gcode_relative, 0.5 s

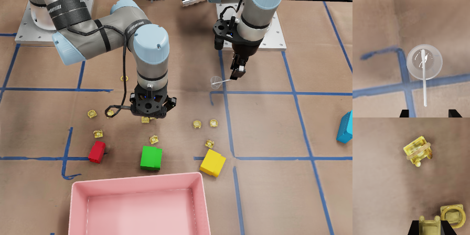R 420 1 35, 0 0 -100, -12 -99 0, 21. L 294 256 85, 0 -2 -100, -99 16 -1, 36. Camera 866 16 804, -49 6 -87, 2 100 6

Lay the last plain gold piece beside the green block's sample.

T1 G91 G1 X-0.5 Y-0.1 Z0.1 A0.1 B-0.3 C-0.3 S10.8
T2 G91 G1 X0.0 Y0.0 Z0.0 A0.0 B0.0 C0.0 S35.5
